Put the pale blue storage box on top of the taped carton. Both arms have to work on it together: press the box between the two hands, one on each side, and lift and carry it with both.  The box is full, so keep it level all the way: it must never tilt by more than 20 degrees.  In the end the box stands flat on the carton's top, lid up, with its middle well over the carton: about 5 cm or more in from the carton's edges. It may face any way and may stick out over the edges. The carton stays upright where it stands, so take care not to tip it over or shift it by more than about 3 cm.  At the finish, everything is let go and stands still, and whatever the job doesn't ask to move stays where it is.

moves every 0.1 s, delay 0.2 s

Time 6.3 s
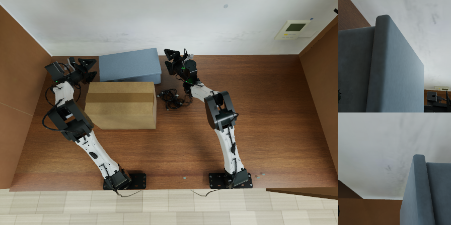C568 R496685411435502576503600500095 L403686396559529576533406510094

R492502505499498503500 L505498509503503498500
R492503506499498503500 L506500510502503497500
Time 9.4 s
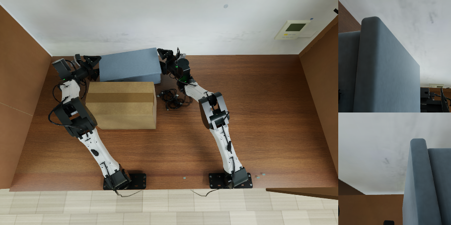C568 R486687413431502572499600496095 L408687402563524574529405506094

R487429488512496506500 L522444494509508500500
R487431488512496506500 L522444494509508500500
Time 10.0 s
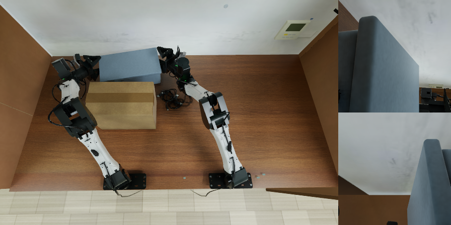C568 R486684413432500573498600499095 L408686401563525574529405507095

R488443488510496505500 L518463496507507500500
R489444489510496505500 L518463496508508500500
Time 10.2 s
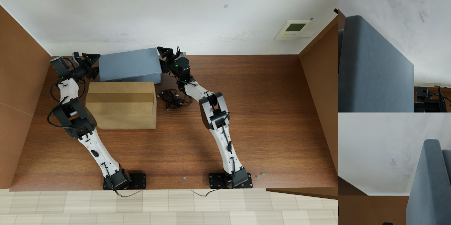C568 R486684413432500573498600498095 L409682401563524574529405506095

R492453491506497503500 L514464497506506500500
R494467494502498502500 L511465498504504500500
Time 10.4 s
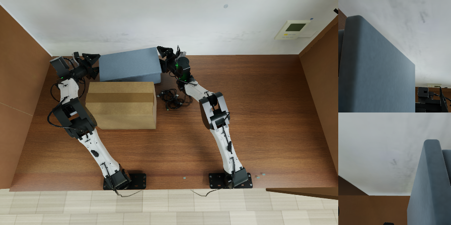C568 R486682413432499573498600500095 L409683401563524574529405506095

R496482496499498501500 L508469499503502500500
R497493497498499501500 L505470501505502502500
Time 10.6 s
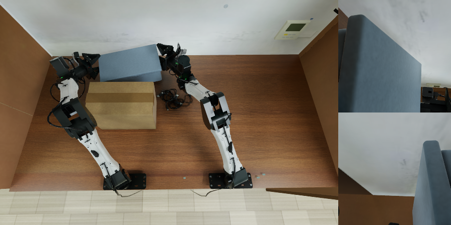C568 R486677413432497573498600502095 L409682401563525574528404508095

R498498498498499500500 L503470501505501502500
R499498499 L502470502505501502500
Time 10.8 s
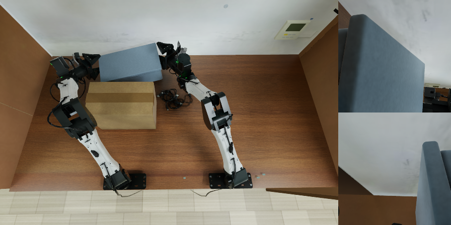C568 R486676413432498573498600501095 L409683400563526573527404510095

R500499500498500500500 L501469502506501503500
R501500501 L500470502506501503500
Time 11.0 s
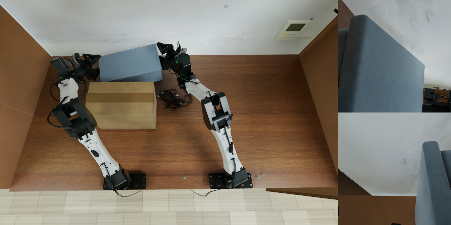C568 R486677413432500573499600499095 L409684400562527573527405512095

R503501502498501500500 L499471502506500503500
R503499502 L499471502507501503500
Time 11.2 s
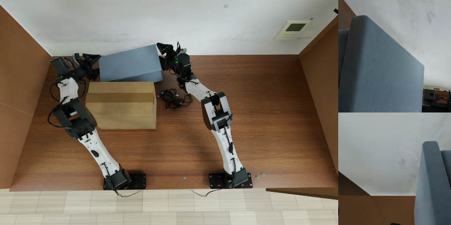C568 R486678413432501573499600498095 L409684400562528573527405514095

R503498502 L499471502507501503500
R503498502 L499471502507501502500
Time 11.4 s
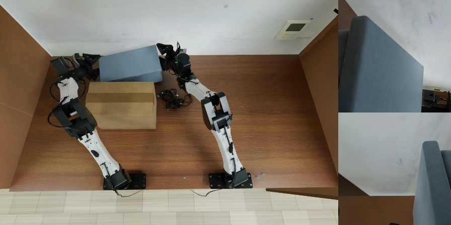C568 R486678413432502573500600497095 L409684400561529573527405515095

R503498502 L499471502507501502500
R503497502 L499471502507501502500
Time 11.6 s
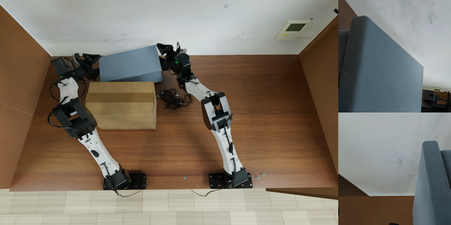C568 R486678413432502573500600497095 L409684400561529574527405515095

R503497502 L499471502507501502500
R503497502 L500472501507501503500
R503496502 L500476500506501502500
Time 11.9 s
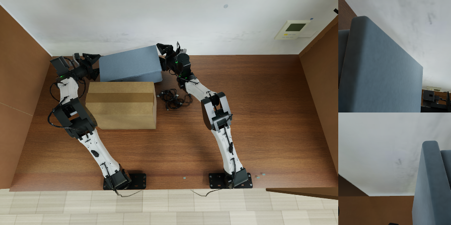C568 R486678413432503573500600497095 L409683401561528574527405514095

R503496502 L500481499504501502500
R502496501 L500488499503501501500
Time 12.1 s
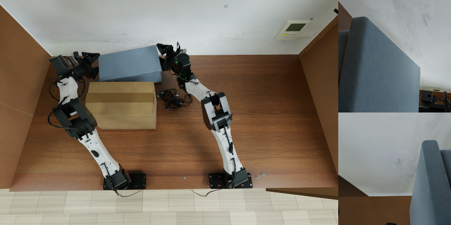C568 R486679413432503573500600496095 L409681401561527574528405512095

R502497501 L500496499
R502497501 L500503499
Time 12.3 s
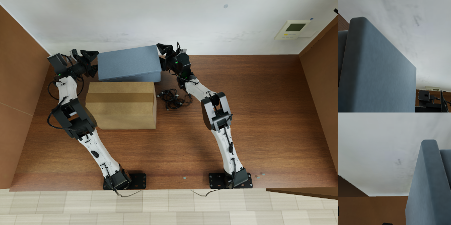C568 R486679413432503573500600496095 L409677401561526575529405509095

R502497501 L500505499
R502497501 L500506499
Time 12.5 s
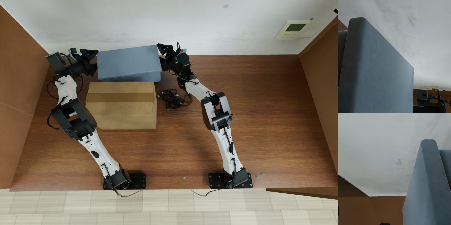C568 R486679413432503574499600496095 L409675401561526575530405508095

R502497501 L500505499
R502497501 L500505499
R502497501 L500505499
R502497501 L500505499
R502497501 L500505499
R502497501 L500505499
R501497501 L499505499
R501498501 L499505500
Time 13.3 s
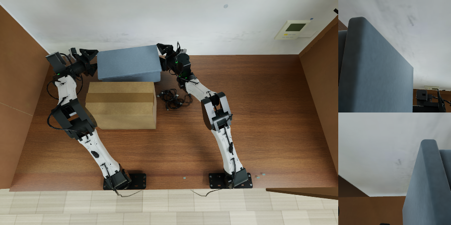C568 R486678413432503574499600496095 L409675401561525575530405508095

R501498501 L499505500
L499505500
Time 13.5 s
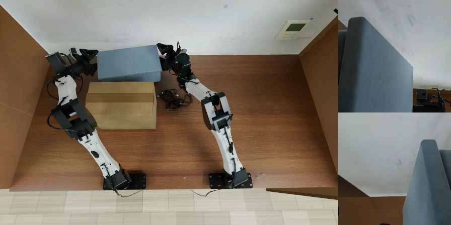C568 R486678413432502574499600496095 L409675401561525575530405508095

L499505500
R501498501 L499505500
L499505500
L499505500
L499505500
L499505500
L499505500
R491493494500497501500 L508499500499502498500
R481488488500494501500 L516492500499504496500
R482473488500494501500 L515478500500502495500
R483460488500494501500 L514463501501500495500
R485443486502494502500 L514445501502498493500
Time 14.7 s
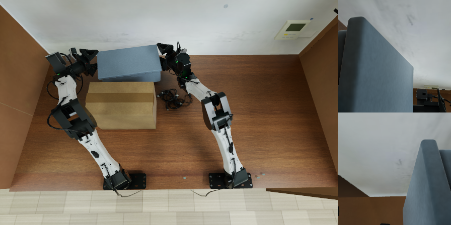C568 R486678413432504574500600495095 L409675401562525575529405508095

R487432483503494503500 L514429501503495493500
R489426481504495503500 L515416501504493492500
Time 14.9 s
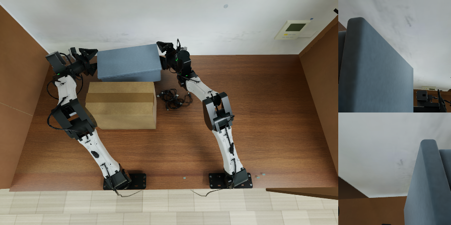C568 R486674413433506574501600493095 L409674402561524575527404509095

R491427479504495503500 L517412500504491490500
R493434478502496502500 L518416500503489488500
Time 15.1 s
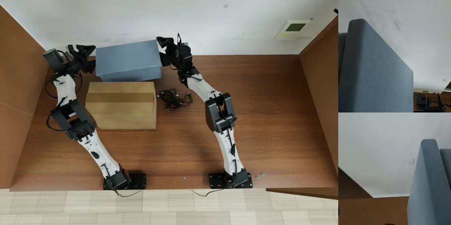C568 R487664412433505574501600493095 L409666402560521577524403507095

R495444478500496501500 L519423500501489486500
R496454476499497501500 L519431499499489484500
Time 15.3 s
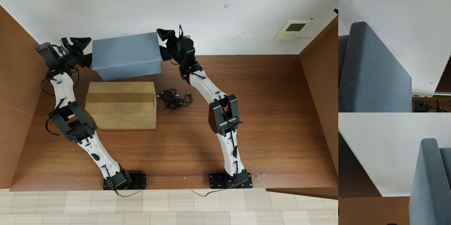C568 R488651410434503575500600496095 L409653402557515581521402503095

R497460475499497500500 L519434499499489484500
R500466472498498500500 L520436494500490485500
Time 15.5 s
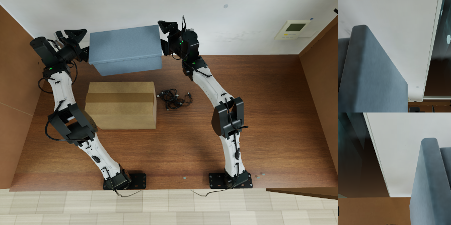C568 R490639408435501576499600497095 L411642401555510583516401502095

R503469470497499500500 L520433489501491486500
R502484471497499500500 L516444483501492489500
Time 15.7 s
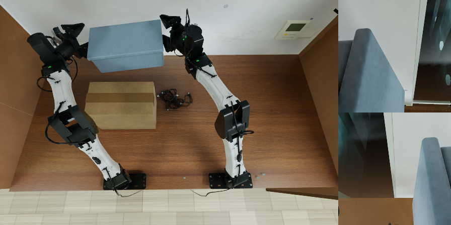C568 R493630404436501577499600498095 L412635401553508585510401503095

R499504475496499499500 L511456481501493491500
R494527484493498498500 L504470484501493493500
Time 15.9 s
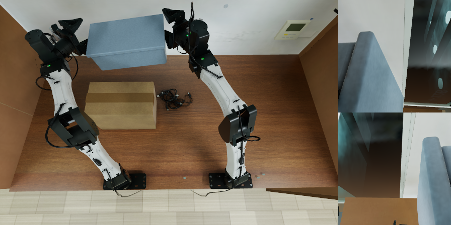C568 R496619399438498578498600501095 L415628399552505586504400503095

R489544494490498496500 L498482489500492494500
R486554501488498495500 L494489493499492495500
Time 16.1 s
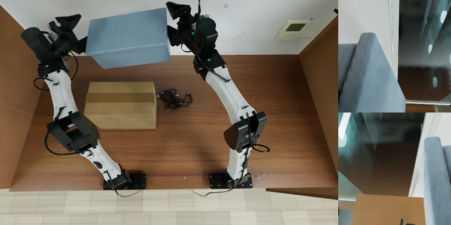C568 R499609393439493579496600505095 L418622395552503585502400502095

R484557505488498495500 L492489496500491496500
R486554505489498496500 L491484494501492497500
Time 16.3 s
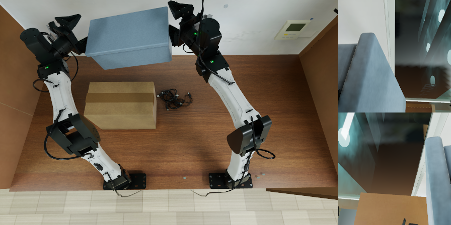C568 R500607391439492579495600506095 L419621393553502585500400502095

R488549503490498496500 L490480491502492497500
R490545502491499496500 L489476488503492498500
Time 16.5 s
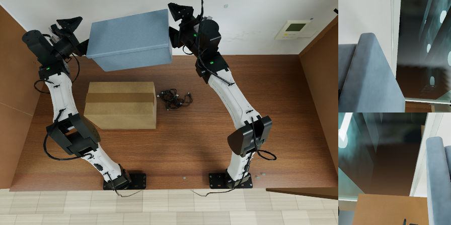C568 R500609390440494580496600504095 L419624393553503585499400505095

R491542501492499497500 L489475487503492498500
R492541503493499497500 L489476489503492499500
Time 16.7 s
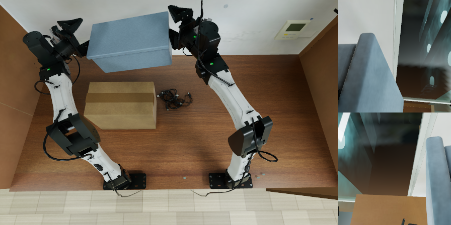C568 R500610390440495580497600503095 L419624393553504584498400505095

R491543507492499497500 L489478493503491499500
R491545510491499496500 L488482496502491498500
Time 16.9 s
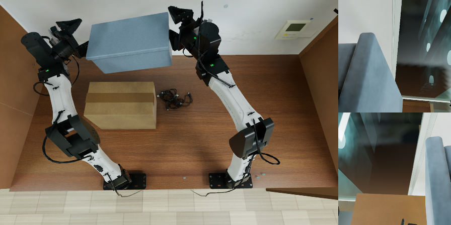C568 R500610388440495580496600504095 L419623391554503584498400505095

R490547511491499496500 L488484498502490498500
R490547511491499496500 L488485499502490498500
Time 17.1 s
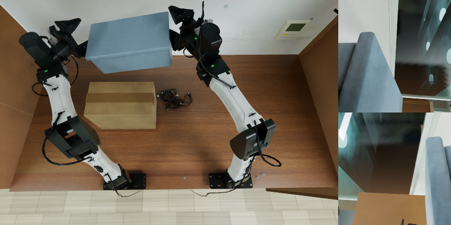C568 R500609387440494580496600504095 L419622390554503584499400504095

R490547511491499496500 L488485499502490498500
R490544510492499496500 L488483499502490498500
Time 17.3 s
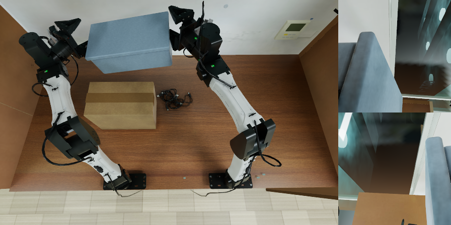C568 R501609387440494580496600504095 L419622390554502584498400504095

R490535509493499497500 L489483500502491499500
R491526508495499498500 L491486501502492499500
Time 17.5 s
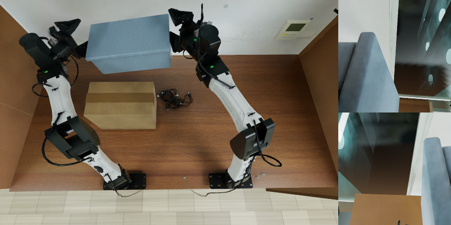C568 R500613388440497580497600502095 L419622389554502584498400504095

R493522507496499498500 L493491502501494500500
R495520507496499498500 L495497503500496500500
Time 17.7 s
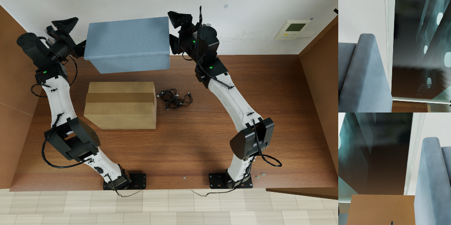C568 R500615388440498580498600500095 L417619389551501586497400503095

R496515505 L497500503
R498507502 L499501503
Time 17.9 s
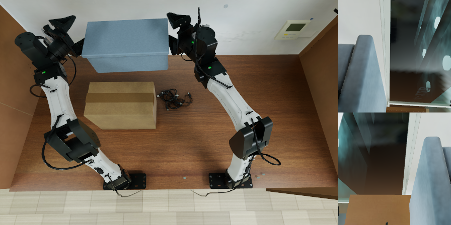C568 R499617389440500580498600499095 L416618389548500588497400502095

hold
R501495498
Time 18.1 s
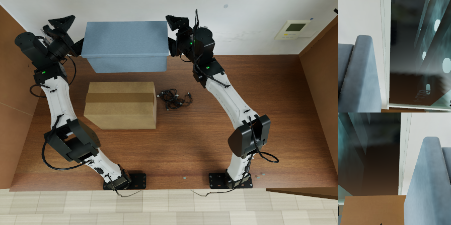C568 R498621390440503580499600496095 L416618389547501588497400503095

R501495498
R501495498
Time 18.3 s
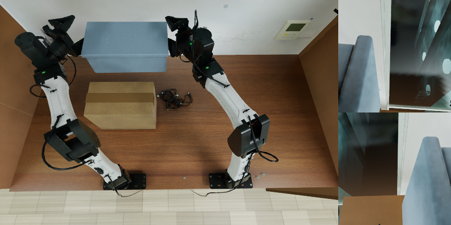C568 R498621390440503580500600496095 L416618389547501588496400503095

R501495498
R501495499
R501495498
R501495498
R501495499
R501495499
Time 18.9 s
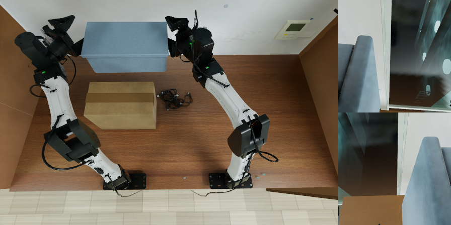C568 R498621390440503580500600495095 L416618389546501589496400503095

R501495499 L500502501
R501495499 L500503501
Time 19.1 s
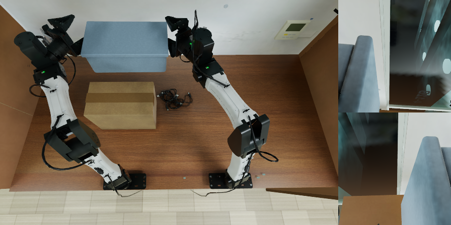C568 R498621390439503579500600495095 L416617389546501589497400502095

R501495499 L500503501
R501496499 L500503501
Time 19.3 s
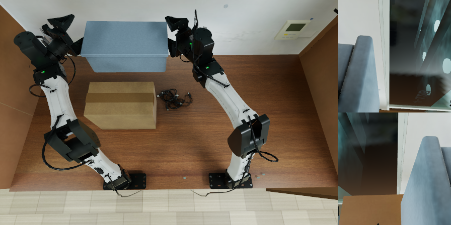C568 R498621390439503579500600495095 L416617389546500589497400502095

R494496490501497501500 L508503496499504499500
R487497482501495501500 L515503490499507499500
R487498469500495501500 L514505476499507498500
R488496456500495501500 L512507463498507498500
R487488445501495502500 L510508450496507497500
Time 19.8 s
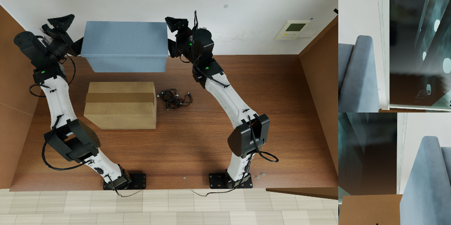C568 R498623389439504579500600495095 L416617389547500588498400501095

R488480442503496503500 L509501444498507497500
R490477448504497503500 L511497447499508498500
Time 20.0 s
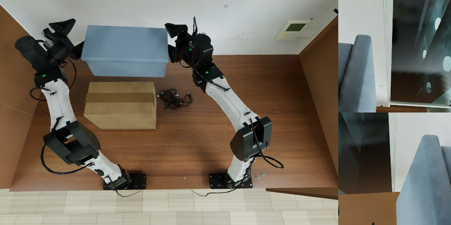C568 R498626384438507578502600492095 L416620385548501588497400503095

R492479451503498503500 L513500448498508497500
R494485452502499503500 L513508449496509496500
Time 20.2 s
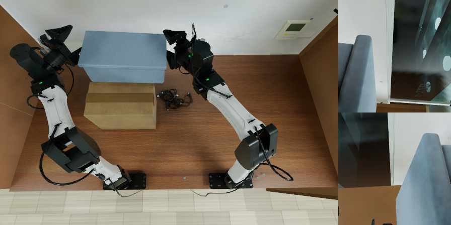C568 R496625376437507577502600493095 L414619377548501588497400502095

R494491458501499503500 L513514454495510495500
R493494457 L511517453494510494500
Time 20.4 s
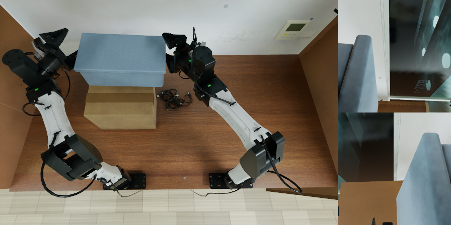C568 R496622369437506577502600494095 L414616370548499588498400500095

R494496456 L511518450494509494500
R495497461 L512517454493509494500
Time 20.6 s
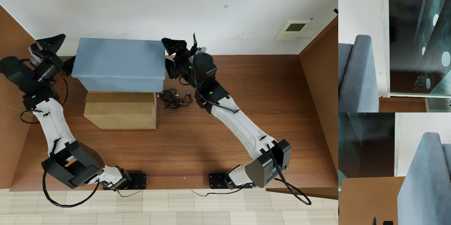C568 R495621362436505577502600495095 L414616364549499587498400500095

R497498463500501502500 L511517454494508493500
R498502464 L511519454495507493500
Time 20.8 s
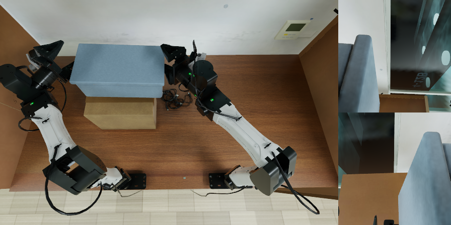C568 R494621356436505576502600495095 L413617358550500587497400501095

R501510471500503501500 L509527461494506493500
R502516481499504501500 L506532470493504492500
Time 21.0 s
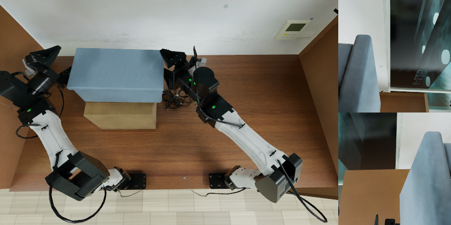C568 R494620349435504576502600496095 L413616351550499587498400500095

R504521495499505500500 L504536482493503492500
R505525503499505500500 L502539489493502492500
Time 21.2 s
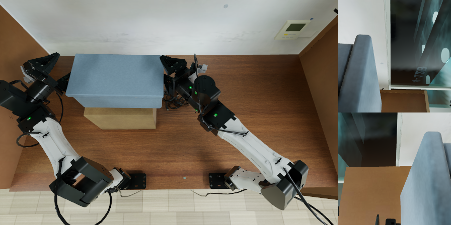C568 R494620344436503576501600497095 L413617346550499587498400500095

R505531506498505499500 L502542492493502492500
R504537506497505498500 L502545493493502492500
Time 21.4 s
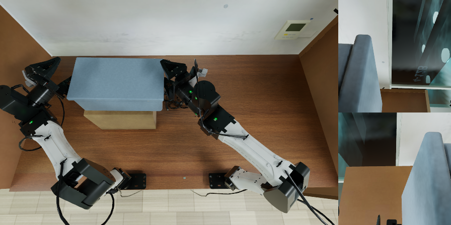C568 R494622342436503577501600497095 L413620344550499587498400500095

R504538506496504497500 L502544493493502491500
R504538506495504497500 L502541493492502491500
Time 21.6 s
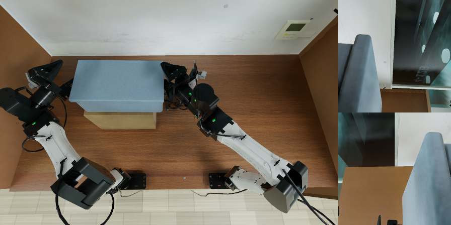C568 R494626342436503577501600497095 L413624344550499587497400501095

R504534506496504497500 L501538493492502490500
R504538506494504496500 L500538493492502490500
